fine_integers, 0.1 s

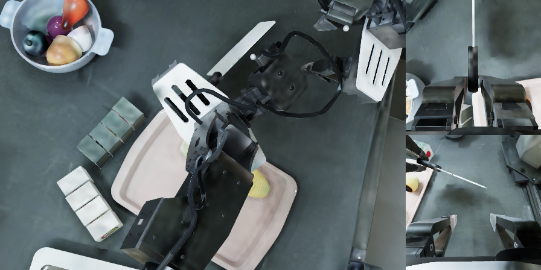R -192 -264 88, 62 -6 -78, -8 -100 1, 52. L -61 -169 76, 20 -56 -81, -76 43 -49, 12. Camera -107 23 717, 4 -22 -97, -97 -24 1
-19151,-26443,8830,29354,-1181,10190,5179,-6135,-16861,7585,13324,-25867,9461,1171

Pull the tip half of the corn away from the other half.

-19358,-29734,9070,29825,-819,9231,5250,-6732,-19251,6752,12683,-26051,10651,0
